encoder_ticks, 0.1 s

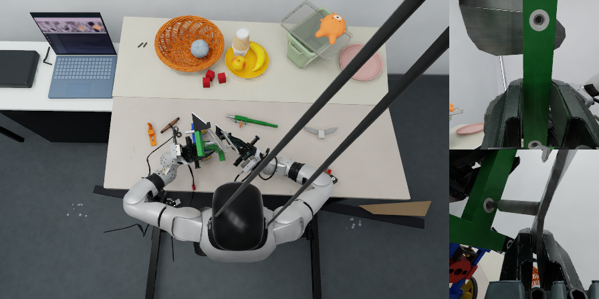R joints -59 -53 78 -4 6 -40 -40, 274 21 201, 43 80 42, 50 -60 63, 4. L joints -40 73 -59 -12 -93 -51 -58, 232 78 241, 9 -82 56, -98 -18 -11, 20. Camera -37 39 1046, 31 0 -95, 1 -100 1
1380,1444,2933,1998,2114,1596,1591,4,1596,2874,1378,1912,989,1468,1384,20

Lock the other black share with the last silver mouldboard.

1380,1452,2935,1998,2107,1605,1591,0,1596,2874,1378,1912,989,1468,1384,0
